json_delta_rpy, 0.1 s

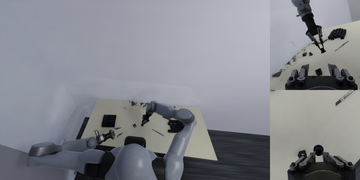R 448 -73 101, -27 26 -93, -87 -48 11, 18. L 328 141 169, 56 -78 -28, -82 -47 -33, 50. Camera -71 4 1266, 65 4 -76, 9 -99 3

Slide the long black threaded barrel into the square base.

{"right": {"position": {"x": -3.9, "y": 3.0, "z": 6.0}, "rotation": {"roll": 2.4, "pitch": 2.3, "yaw": -1.7}, "grip": 0.12}, "left": {"position": {"x": 0.4, "y": -6.6, "z": -0.2}, "rotation": {"roll": -0.1, "pitch": -3.7, "yaw": -0.5}, "grip": 0.56}}
